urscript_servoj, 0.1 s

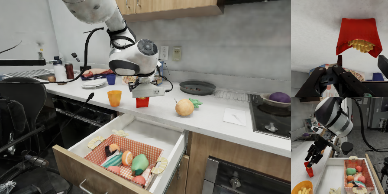R joints -18 27 37 -114 58 165 -97, 684 229 285, 42 57 -70, -82 57 -2, 64. Camera 173 -346 551, 64 68 -36, 73 -69 -1
servoj([-0.3190, 0.4685, 0.6515, -1.9936, 1.0044, 2.8738, -1.6881])
rq_move(71)

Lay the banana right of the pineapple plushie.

servoj([-0.3238, 0.4611, 0.6538, -2.0001, 1.0083, 2.8709, -1.6907])
rq_move(72)
